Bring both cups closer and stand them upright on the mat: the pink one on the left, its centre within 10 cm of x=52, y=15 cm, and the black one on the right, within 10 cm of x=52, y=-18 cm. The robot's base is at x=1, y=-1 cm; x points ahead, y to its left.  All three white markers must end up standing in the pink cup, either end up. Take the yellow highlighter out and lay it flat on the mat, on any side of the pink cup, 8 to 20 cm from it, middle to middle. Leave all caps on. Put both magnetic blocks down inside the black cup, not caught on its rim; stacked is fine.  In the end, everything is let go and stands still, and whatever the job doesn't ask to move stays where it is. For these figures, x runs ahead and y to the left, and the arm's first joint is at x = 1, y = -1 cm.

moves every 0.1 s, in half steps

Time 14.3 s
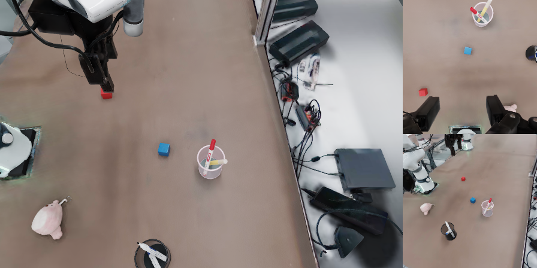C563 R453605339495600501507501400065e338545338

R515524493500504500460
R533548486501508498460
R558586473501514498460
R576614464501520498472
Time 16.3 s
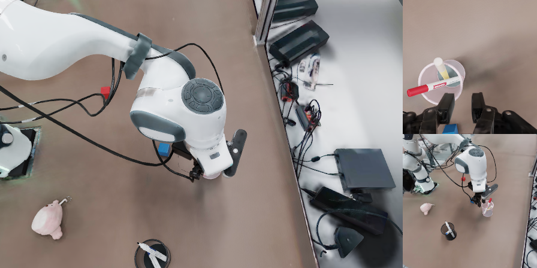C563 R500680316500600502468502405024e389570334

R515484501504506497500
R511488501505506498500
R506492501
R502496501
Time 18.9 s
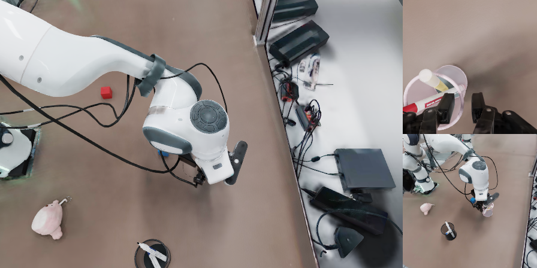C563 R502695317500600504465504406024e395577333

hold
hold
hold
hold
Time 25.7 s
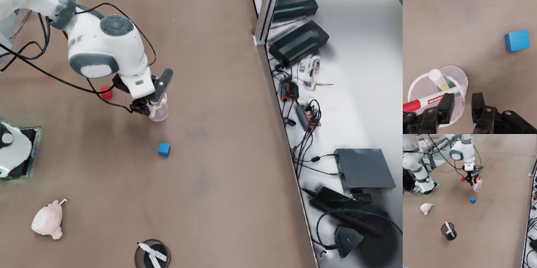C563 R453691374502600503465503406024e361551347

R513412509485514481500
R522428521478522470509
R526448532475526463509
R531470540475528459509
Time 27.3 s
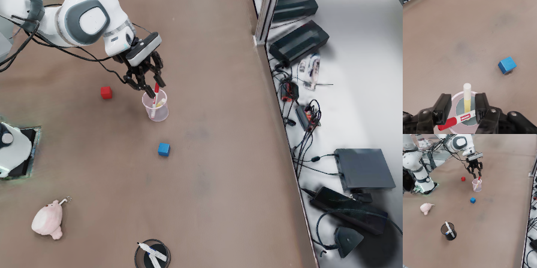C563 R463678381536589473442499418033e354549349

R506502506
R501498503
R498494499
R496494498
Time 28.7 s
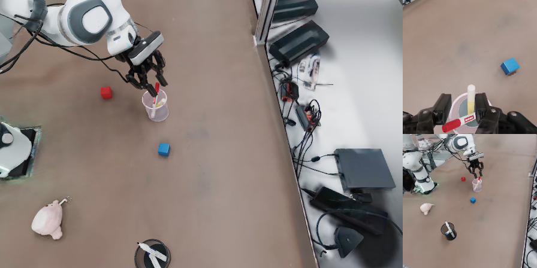C563 R464677382537589473442499418033e355549350

R494502499
R495502497
R496502498
hold
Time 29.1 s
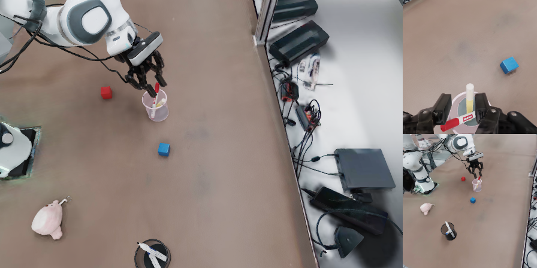C563 R463678382537589473442499418033e355549350

hold
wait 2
R508522486
R516544475
R517554473
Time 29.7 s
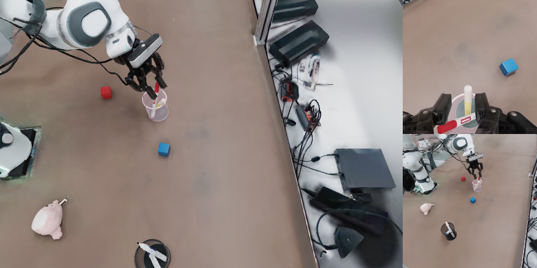C563 R464679380538589474444499417033e355549349

R520562477
R518558487
R516548495
R515536501
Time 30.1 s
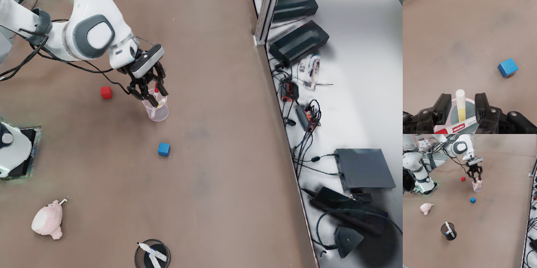C563 R464685377537589474444499417033e358551350

R516524504
R516518504
R517514502
R517514502
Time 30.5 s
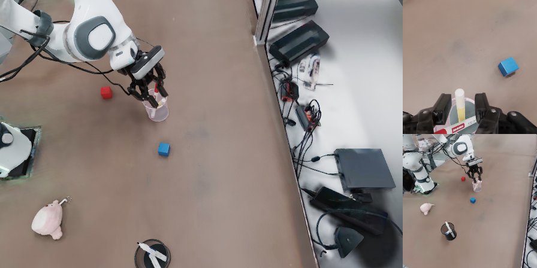C563 R464686377537589474443499418033e359551350

R516514504
R516512504
R512508507
R506504506
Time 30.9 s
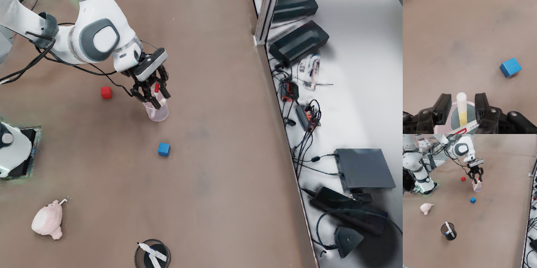C563 R466687377536589474443499418033e361552351

R502500505
R498496504498500499467
R496494500498500499467
R495494497497500501468
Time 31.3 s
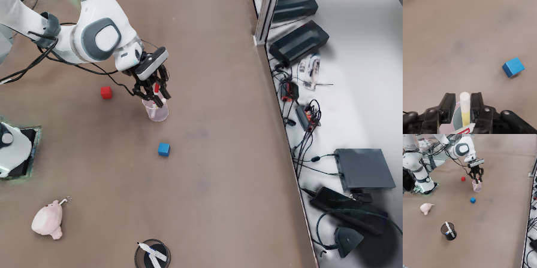C563 R467688378537589474443499418021e362552351

R496494495497500501479
R497494494499500502487
R497494494499500502487
R507460483499500502487
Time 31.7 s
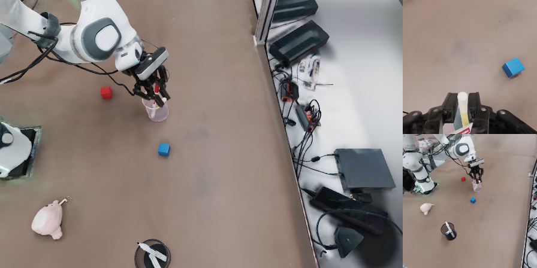C563 R467688378537589473443499418014e362552351

R516428475
R533390465
R543364460
R537370454506498506490
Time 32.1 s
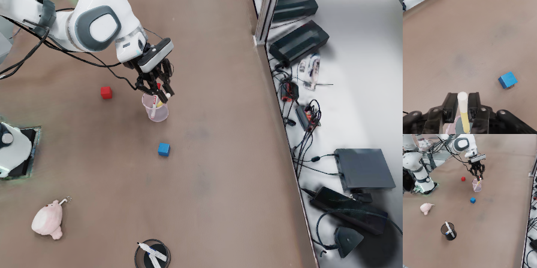C563 R472674374536589472442498419014e357550349

R523386453509498512490
R488436450521496528490
R461476451530496541490
R438514450536496551490
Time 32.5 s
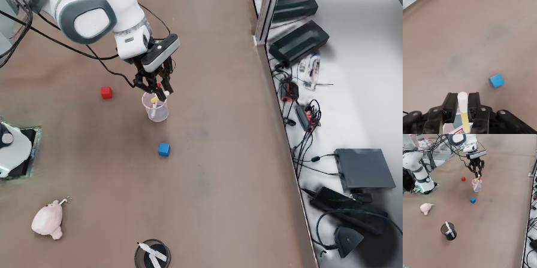C563 R471664366522596481441498419014e352548345

R428534452539496553490
R435538464536496547490
R445538475533496541490
R446552477534498542490
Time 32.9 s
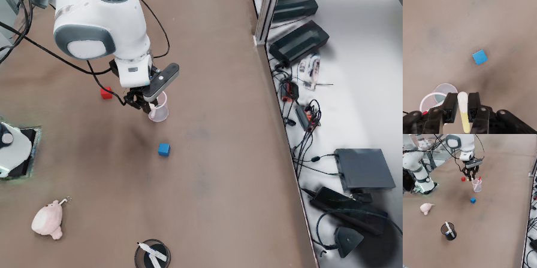C563 R459668359497600498442497418014e353548342

R442568477539498546490
R442598473539498549490
R447620468541498550490
R463634475534498542490
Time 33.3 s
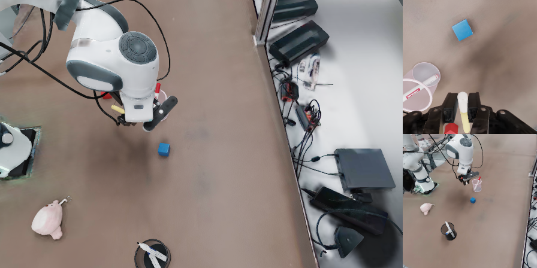C563 R446680354472595516443497418014e362552342

R477640483529498534490
R494640494522500523490
R501636503517500514490
R512612507514500508490
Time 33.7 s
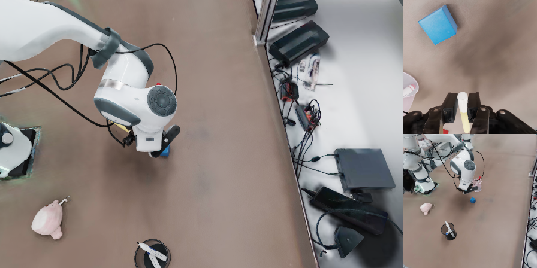C563 R441701351459588522444495417014e378560342

R520590509512500500490
R524560511511500497490
R524538511509502496490
R522518510510502494490
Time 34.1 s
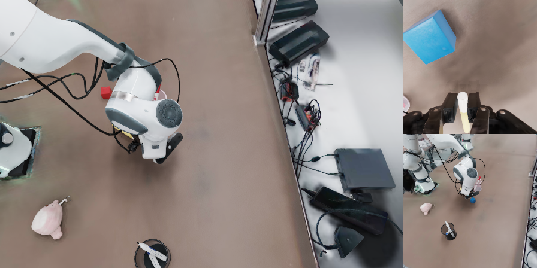C563 R442710351457588522445494417014e384566343

R520510509510502494490
R519506508510502494490
R516508509510502494490
R516508509509502496490
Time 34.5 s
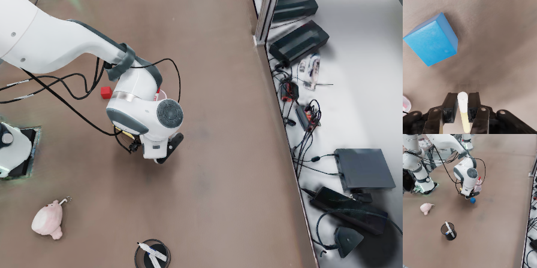C563 R442710351458588523445495417014e385566343

R514508508509502496490
R513508505506502497490
R508508502
R505506503
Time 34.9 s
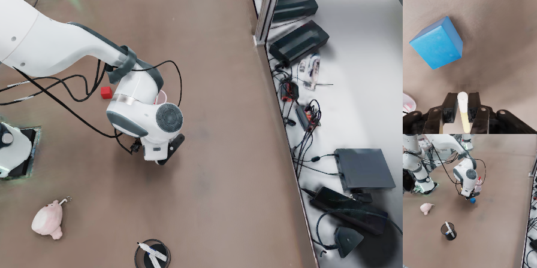C563 R444711352460588526444499417014e385566342

R503504504
hold
hold
hold
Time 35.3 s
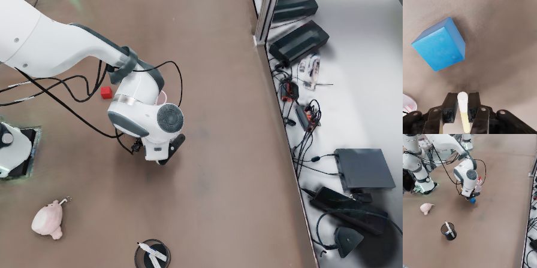C563 R444711353460588526444499417014e386567341

hold
hold
R498498499500500500520
R498498499500500500520
R509472480498502499520
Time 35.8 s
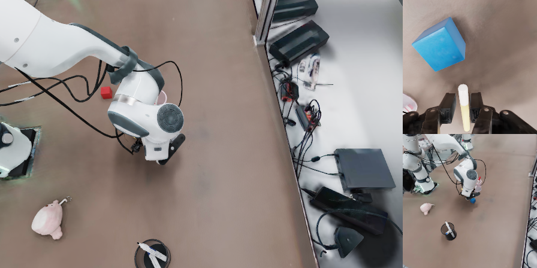C563 R445711352460588526444499417025e386567341

R518448459496502498513
R535434412490504492500
R541424370485506490500
R540422335480508487491
